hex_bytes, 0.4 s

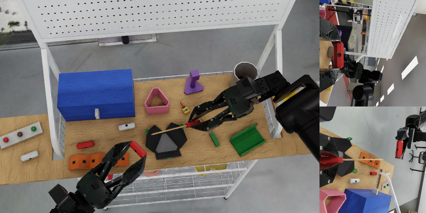R 95 879 372, -84 49 -24, -35 -13 93, 11. L -59 821 269, 72 -15 68, 67 -12 -73, 49. Camera 1100, 0 90 43, 100 0 0

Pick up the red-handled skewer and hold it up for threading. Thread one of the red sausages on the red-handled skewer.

88980D84690885C6EEFFF7E98538B276387482498A
